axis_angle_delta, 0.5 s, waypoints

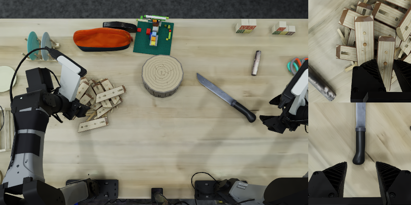R 295 -376 144, 28 38 -88, 80 -60 -1, 55. L 319 289 83, 19 -18 -97, -58 -82 4, 31. Camera 177 10 870, 19 0 -98, 1 -100 0

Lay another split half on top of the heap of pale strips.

right position: 0.1 0.1 0.0; rotation: 0.68 -0.68 0.27 0.2; gripper: 5.6
left position: 0.2 0.1 1.3; rotation: -0.23 -0.89 -0.39 3.9; gripper: 0.0
